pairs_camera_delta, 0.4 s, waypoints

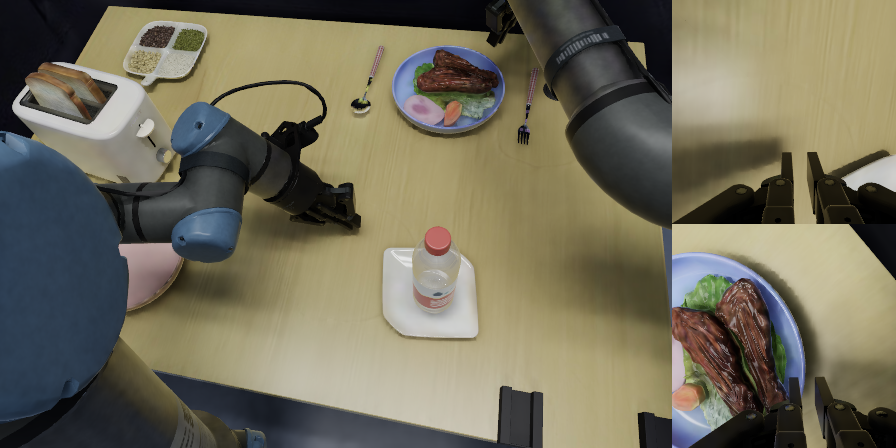R 300 -349 916, -15 51 85, 77 -48 42, 12. L 25 -5 816, 66 37 66, 75 -26 -60, 12. Camera 760, -9 -46 -89

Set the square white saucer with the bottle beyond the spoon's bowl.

R: grip=-1 | L: position x=+9 y=+93 z=-57 rotation rx=-1.2 ry=+11.6 rz=-6.3 grip=+1
